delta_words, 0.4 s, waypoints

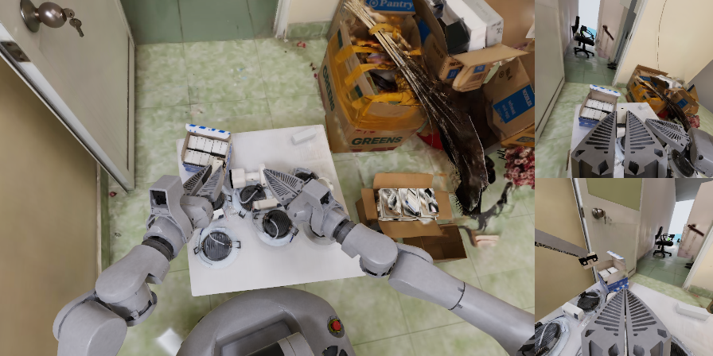R 84 783 314, -64 38 66, 72 0 70, 0. L -48 715 289, 33 48 81, 92 -35 -17, 20. Base. Camera 917, 10 93 36, 99 -11 0

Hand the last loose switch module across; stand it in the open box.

R left 2 up 2 away 1 tipaway 0 L left 9 down 53 away 50 tipaway 8 ccw 1 tipleft 19 close 11 B500500500
